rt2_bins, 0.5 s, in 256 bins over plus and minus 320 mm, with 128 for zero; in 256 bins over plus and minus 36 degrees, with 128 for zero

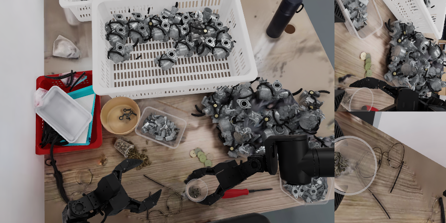R 204 -37 44, -16 69 -71, 97 22 0, 60. L 270 93 155, 31 -76 -57, -93 -37 0, 97. Camera 162 69 999, 33 -7 -94, -21 -98 0

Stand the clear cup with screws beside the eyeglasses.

0 125 125 122 127 128 127 145 128 128 128 128 128 128 27
